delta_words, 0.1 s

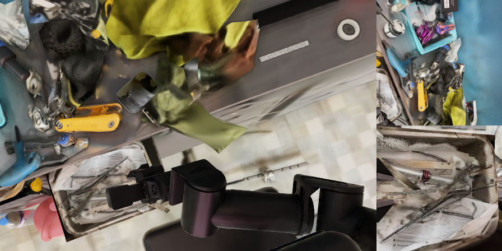R -136 1032 16, -52 86 2, -22 -16 96, 26. L -375 649 -110, 1 58 81, 100 2 -3, 107. Camera 899, 0 99 16, 100 0 0

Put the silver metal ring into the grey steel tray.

R left 1 up 2 near 2 tipaway 0 open 1
